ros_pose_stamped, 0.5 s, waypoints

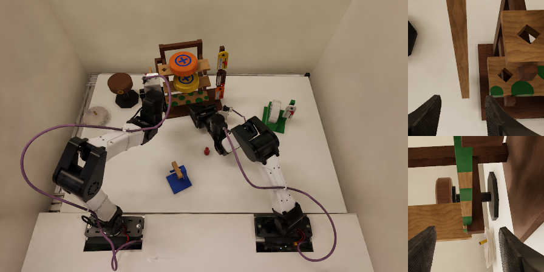R 493 36 73, 89 45 -9, -8 -4 -100, 46. L 461 179 188, 95 15 -28, 15 -99 0, 34. Camera -166 -8 964, 50 -1 -86, 0 -100 1
right_pose: {position: {x: 0.4929, y: 0.0365, z: 0.0730}, orientation: {x: -0.631, y: 0.384, z: -0.353, w: 0.575}}
right_gripper: {position: 0.0464}
left_pose: {position: {x: 0.4609, y: 0.1795, z: 0.1880}, orientation: {x: -0.797, y: -0.061, z: -0.598, w: 0.047}}
left_gripper: {position: 0.0342}

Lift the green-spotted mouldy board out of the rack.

right_gripper: {position: 0.0459}
left_pose: {position: {x: 0.4656, y: 0.1783, z: 0.2000}, orientation: {x: -0.788, y: -0.065, z: -0.611, w: 0.042}}
left_gripper: {position: 0.0336}
